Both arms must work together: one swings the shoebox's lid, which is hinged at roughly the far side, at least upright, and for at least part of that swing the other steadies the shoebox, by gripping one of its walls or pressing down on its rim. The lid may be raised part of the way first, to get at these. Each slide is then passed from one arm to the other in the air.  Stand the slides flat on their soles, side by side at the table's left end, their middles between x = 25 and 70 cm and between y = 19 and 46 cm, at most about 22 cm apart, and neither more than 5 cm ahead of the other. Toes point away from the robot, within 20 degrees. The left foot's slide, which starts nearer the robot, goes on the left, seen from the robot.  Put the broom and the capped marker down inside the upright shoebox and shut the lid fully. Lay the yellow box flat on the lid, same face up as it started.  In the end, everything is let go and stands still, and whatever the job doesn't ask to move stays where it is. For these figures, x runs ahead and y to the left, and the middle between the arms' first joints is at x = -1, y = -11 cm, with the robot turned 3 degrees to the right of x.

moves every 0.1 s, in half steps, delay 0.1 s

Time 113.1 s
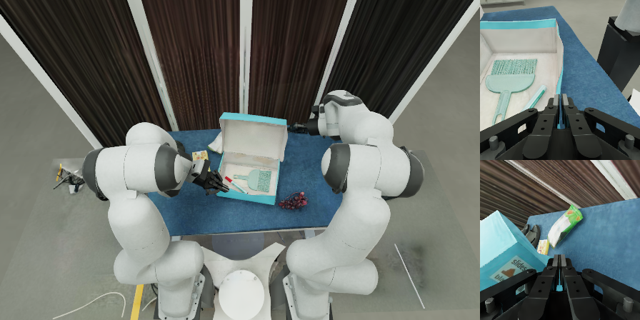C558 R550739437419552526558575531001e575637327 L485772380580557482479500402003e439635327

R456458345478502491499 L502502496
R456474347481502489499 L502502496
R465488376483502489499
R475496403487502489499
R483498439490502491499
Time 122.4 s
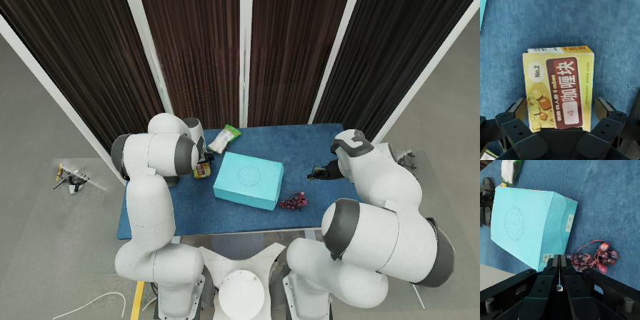C558 R572746382441579516580559503001e566626285 L449794424500600499402499482085e445647345

R503492488492500504499 L502508508
R503492488492500504499 L502506504
R505492488492500502499 L502504502
R504492492
R504494494
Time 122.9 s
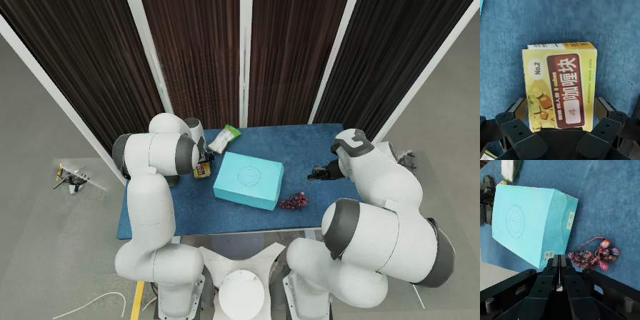C558 R572745381440579513580560501001e566626285 L449795425500600499402500482085e445648347

R502496496
hold
hold
hold
hold
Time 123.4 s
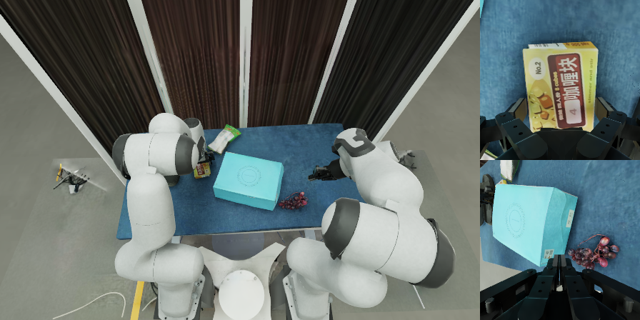C558 R572745380440579513580560500001e566626285 L449795425500600499402500482085e445649347

hold
hold
L500498500500500500460
L500498500500500500460
L500498500500500500460
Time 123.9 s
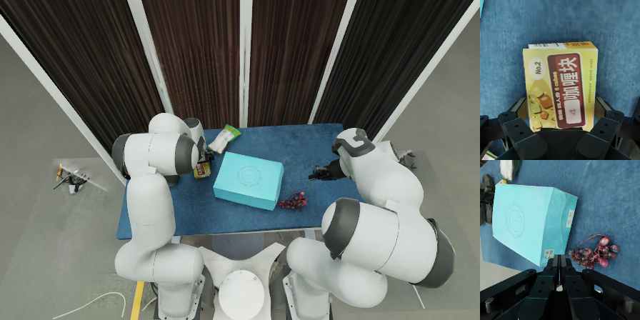C558 R572745380440579513580560500001e566626285 L449795426500600499402500482072e444649347

L500500498500500500460
L502502496500500500460
L502502496500500500460
L500500498500500500460
hold
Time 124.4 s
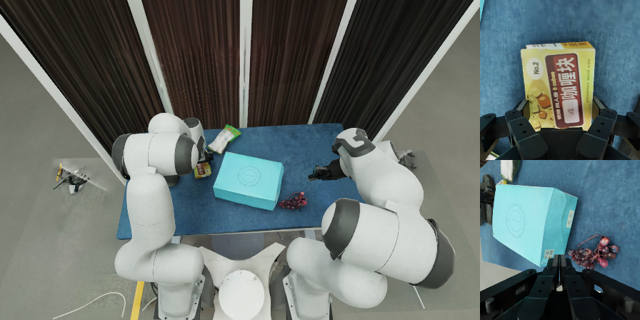C558 R572744380440579513580560500001e566626285 L449794426500600499402500482070e444648346

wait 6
L500498498
L500480498
L500460496
L506416494500494500490
L511376491500488500490
L519338481498478500490
L528314471496470500490
L550324457496462500490
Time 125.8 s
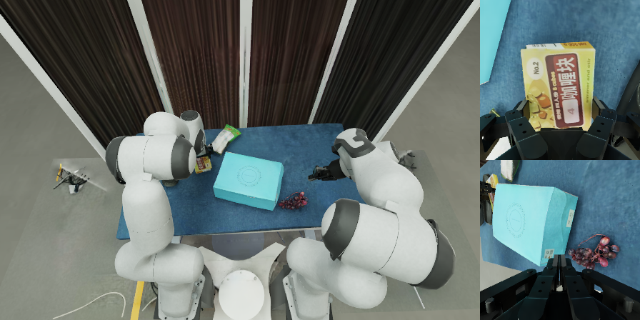C558 R572744380440579513580560500001e565626285 L451777427500600501404501473070e445641337

L569346444496454502490
L602394425496444502490
L627434413496438502490
L643466404496436502490
L649482402494436502490
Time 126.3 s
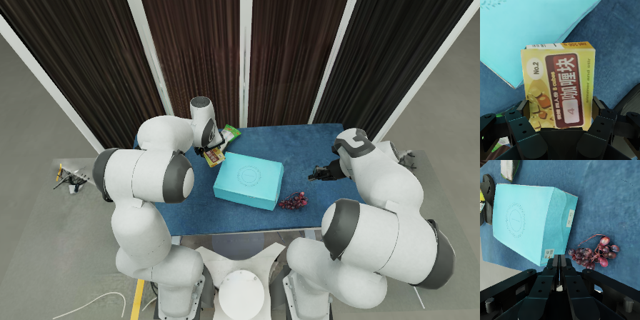C558 R572744380440579513580560500001e565626285 L468758420501600502416502446070e447632321

L647490404496440502490
L643492410496444502490
L631498419498452502490
L620504428500456502490
L587522449500468502490
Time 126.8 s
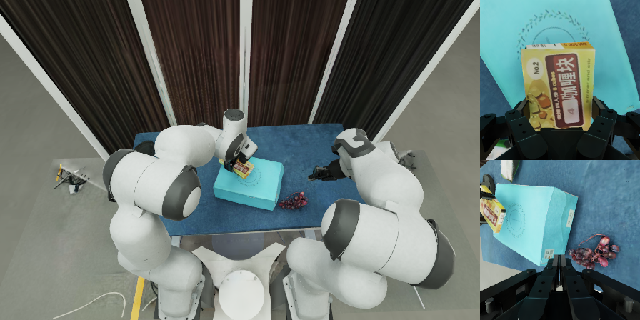C558 R572744380440579513580560500001e565626285 L501759402501600499442500418070e453631316

L562540467502476502490
L531552488502486502490
L510558501500492502490
L502546506
L500530508
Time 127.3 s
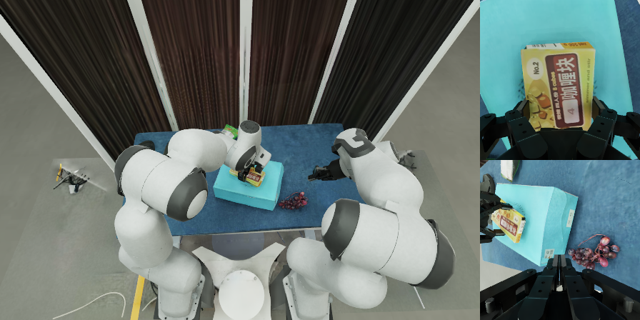C558 R572744380440579513580560500001e565626285 L508768396500600499450499413070e456633318

L499514510
L499502512
L499500512
L499500512
L499500512
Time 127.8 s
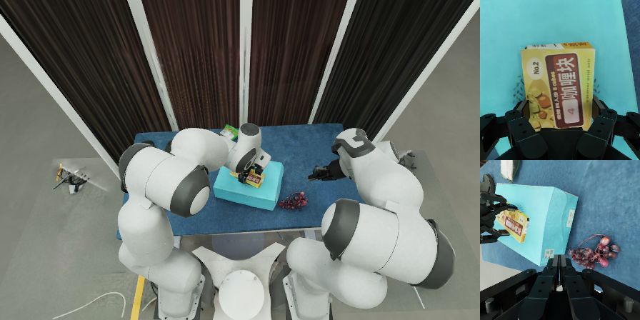C558 R572744380440579513580560500001e565626285 L509769396500600499451499413070e457634320

L499500510
L499500510
L499500510
L500500508
L502500504
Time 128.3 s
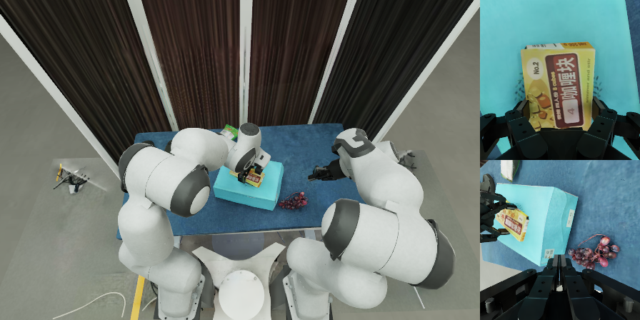C558 R572744380440579513580560500001e565626285 L508769397500600500451500413070e457634321

hold
hold
hold
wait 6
L502500498500500500515
L502500498500500500515
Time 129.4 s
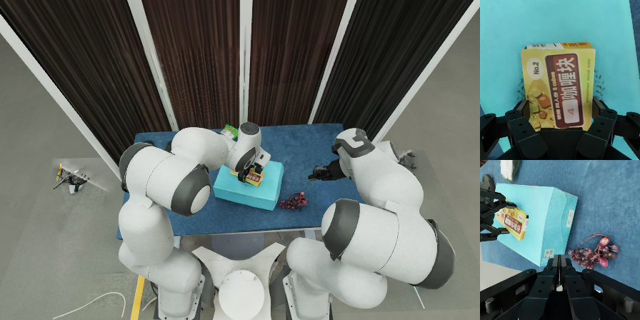C558 R572744380440579513580560500001e565626285 L508769398500600500451500413070e458634321

L500500498500500500515
L500500498500500500508
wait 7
L498496498
L498492498
L498466498
L498442498
L480406495
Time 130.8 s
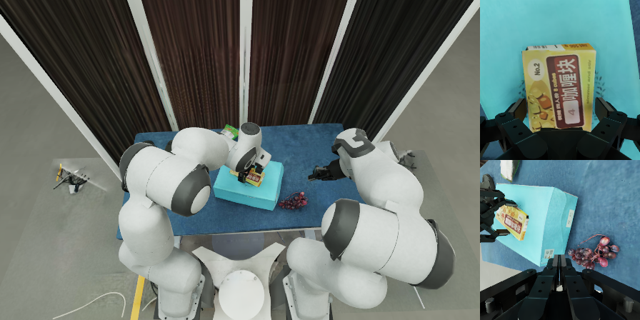C558 R572744380440579513580560500001e565626285 L509769398500600500451500413085e457633320

L460378492
L419368484
L383370478
L355382470
L344398460
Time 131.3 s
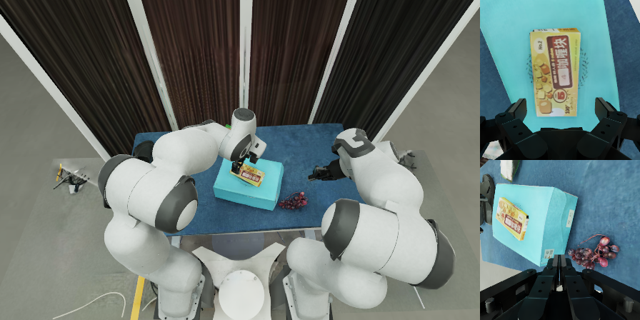C558 R572744380440579513580560500001e565626285 L497748400498600501452500412085e450629307

L372422455
L404442455
L450466461498504496500
L478484467498504496500
L494496472496504496500
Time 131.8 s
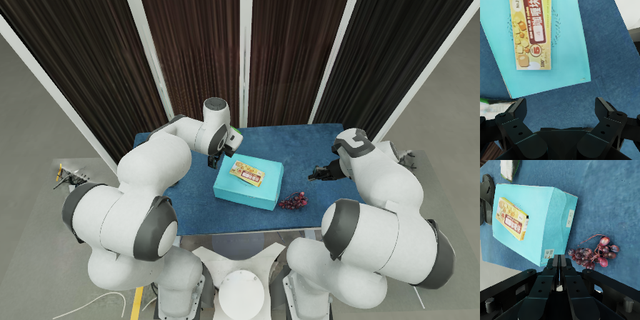C558 R572744380440579513580560500001e565626285 L479737397498600501453500412085e443626294

L497500476496506496500
L499500478496506496500
L499498480496504496500
L497496484
L497494488
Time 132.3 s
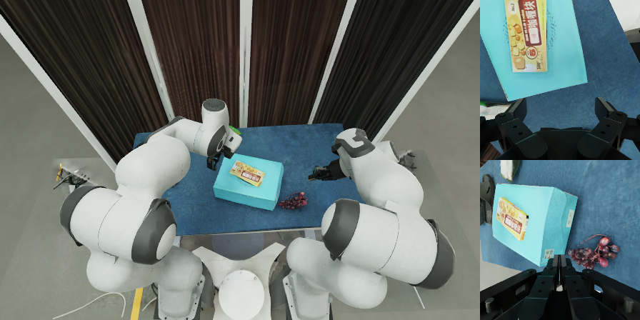C558 R572744380440579513580560500001e565626285 L479737395499600500452499412085e442626292

L496494494
L496496498
hold
hold
hold
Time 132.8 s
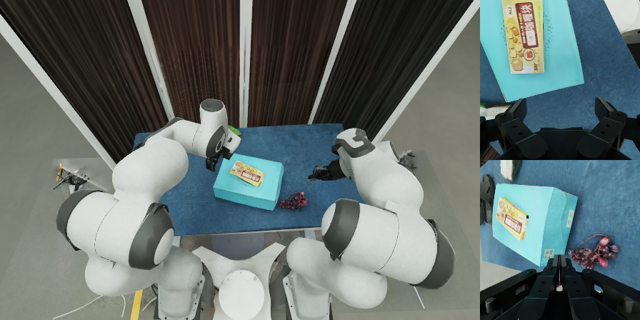C558 R572744380440579513580560500001e565626285 L478736394500600500451500413085e442626290

hold
hold
hold
hold
hold
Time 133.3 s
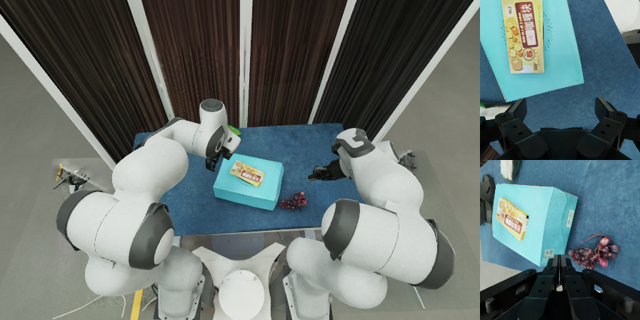C558 R572744380440579513580560500001e565626285 L478736394500600500451500413085e442626290

hold
hold
hold
hold
hold
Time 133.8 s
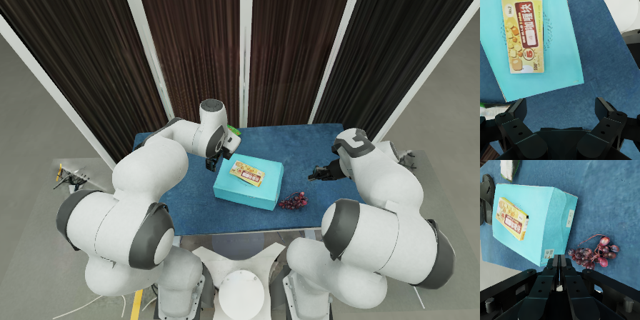C558 R572744380440579513580560500001e565626285 L478736394500600499451500413085e442626290

hold
hold
hold
hold
hold
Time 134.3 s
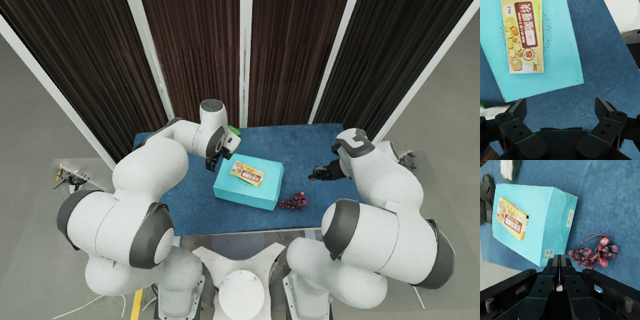C558 R572744380440579513580560500001e565626285 L478737394500600499451499413085e442626291

done
